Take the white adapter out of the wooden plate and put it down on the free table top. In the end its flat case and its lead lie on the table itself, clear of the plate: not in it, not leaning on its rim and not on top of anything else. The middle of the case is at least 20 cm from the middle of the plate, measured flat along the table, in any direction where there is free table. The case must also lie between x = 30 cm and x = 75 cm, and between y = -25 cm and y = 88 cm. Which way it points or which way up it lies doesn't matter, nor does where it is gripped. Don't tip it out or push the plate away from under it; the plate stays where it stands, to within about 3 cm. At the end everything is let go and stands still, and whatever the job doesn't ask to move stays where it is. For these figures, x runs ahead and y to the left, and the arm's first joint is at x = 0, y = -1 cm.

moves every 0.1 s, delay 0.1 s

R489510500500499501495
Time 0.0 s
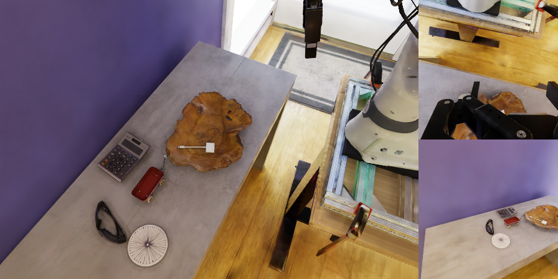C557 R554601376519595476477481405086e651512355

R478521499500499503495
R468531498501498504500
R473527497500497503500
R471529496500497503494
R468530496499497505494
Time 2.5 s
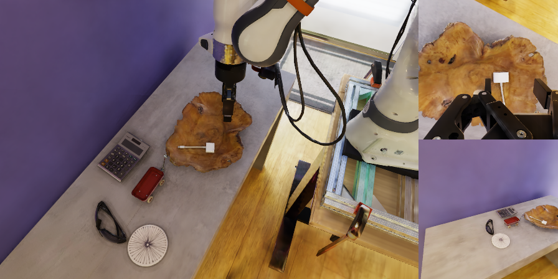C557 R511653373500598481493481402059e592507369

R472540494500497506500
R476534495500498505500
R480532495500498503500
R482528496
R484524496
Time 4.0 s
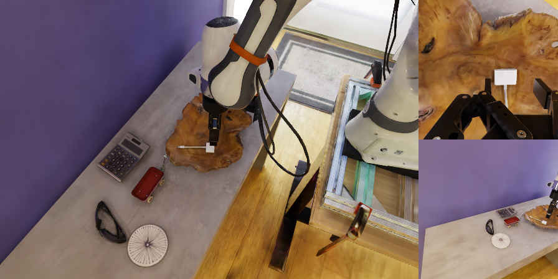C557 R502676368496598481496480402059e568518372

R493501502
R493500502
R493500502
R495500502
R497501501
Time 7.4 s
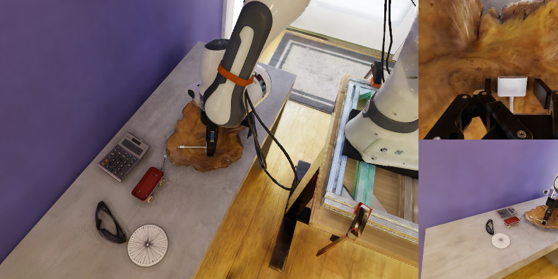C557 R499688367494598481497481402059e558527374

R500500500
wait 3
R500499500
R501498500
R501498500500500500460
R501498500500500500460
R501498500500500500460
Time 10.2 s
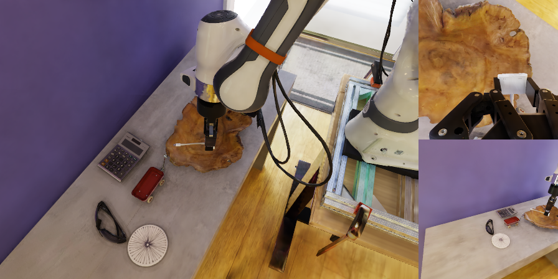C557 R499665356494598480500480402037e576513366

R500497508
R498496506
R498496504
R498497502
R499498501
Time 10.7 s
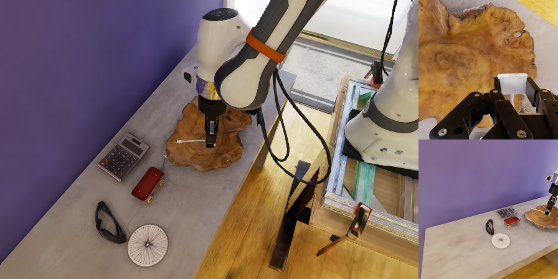C557 R499665358494598481498481402037e576513366

hold
hold
hold
hold
hold
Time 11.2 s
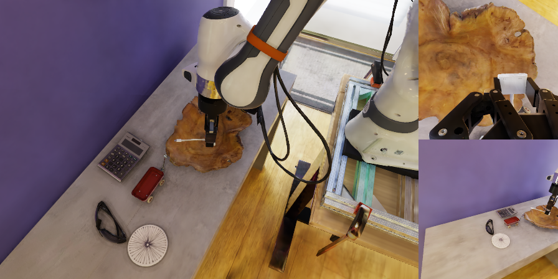C557 R499664359494598481497481402037e577513366

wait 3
R498498484501503499490
R496496470503506498490
R494494459504509497490
R492494450504510497490
R490495449504511497490
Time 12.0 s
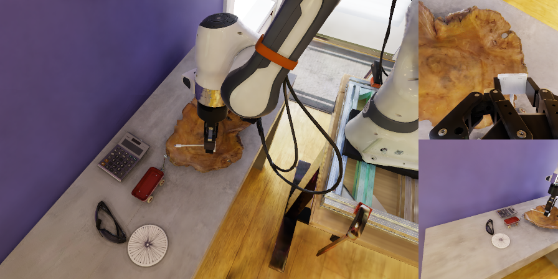C557 R499663351496599484491484402037e577513364

R489497454504511497490
R489501456505511496490
R489506456505511495490
R489511457505511495490
R488521458505511495490
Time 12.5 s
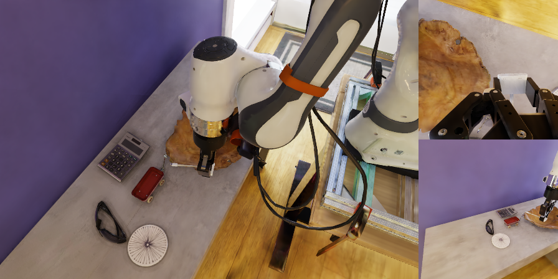C557 R497661333496599490478489403037e577513357

R488530460506512494490
R487535463506511494490
R487544471505509495490
R487551478504506496490
R488554486504504497490
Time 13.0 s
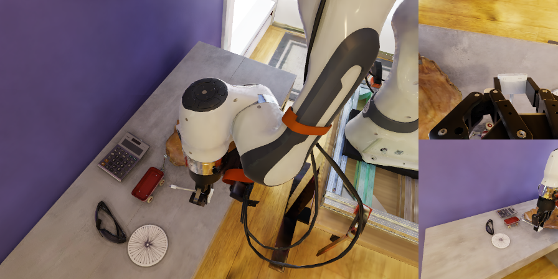C557 R497668319500600495466495406037e571518349

R488554492503503498490
R487552495
R488545497
R489538497
R490530497
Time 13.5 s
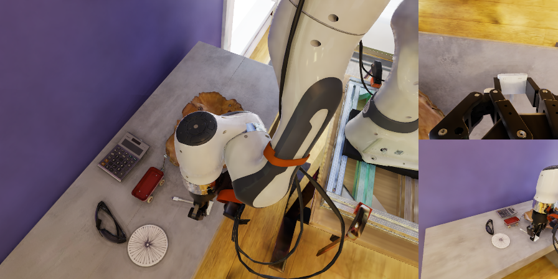C557 R496683317503600497463498407037e561527344

R490524496
R491520496
R491517496
R492516496
R493515497
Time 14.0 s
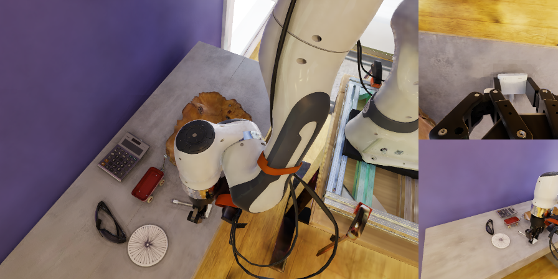C557 R495688317503600497463499407037e558531343

R493514497500500501521
R493512497500500501521
R493511497500500501521
R494510497500500501514
R494502497500500501505
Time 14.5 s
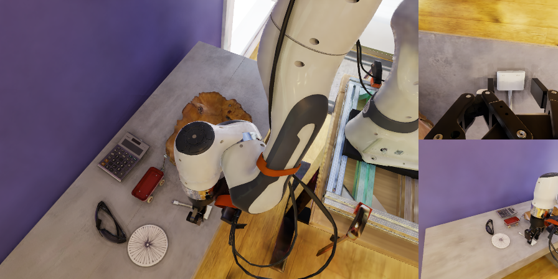C557 R495689317503600497463498407055e558532342

R495493497
R496472497
R497452498
R501438500
R505432502
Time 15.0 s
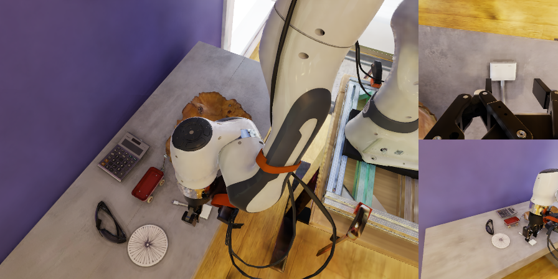C557 R492683315501600496463497407057e560529343

R510449504
R513470505
R514488505502500498500
R513499505503500498500
R510502505503500498500
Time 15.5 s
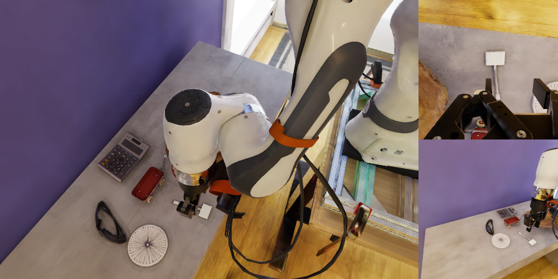C557 R491667315500600495463496407057e569520346

R508501504502500498500
R506499502
R503498501
R502497501
R501497500
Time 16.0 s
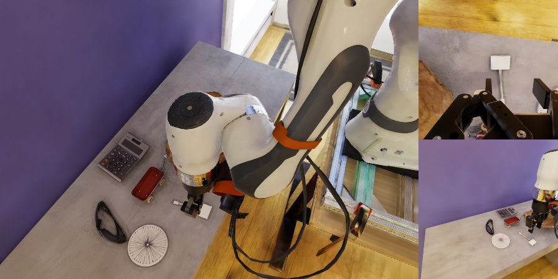C557 R493668316502600497463498407057e569520346

R500498500
hold
hold
hold
hold
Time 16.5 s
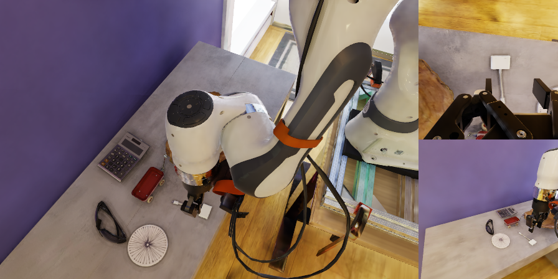C557 R493668316502600497463498407057e570520346

hold
hold
hold
hold
hold
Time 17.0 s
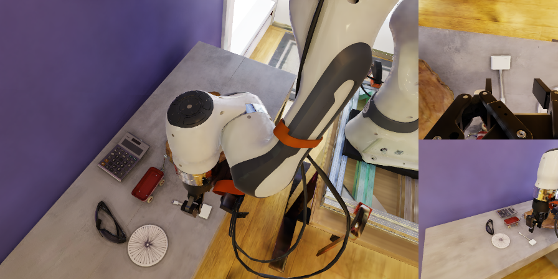C557 R494668316502600497463498407057e570520346

hold
hold
hold
hold
hold
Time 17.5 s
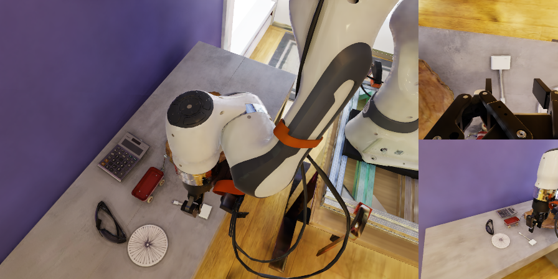C557 R494668316502600497463498407057e570520346

done
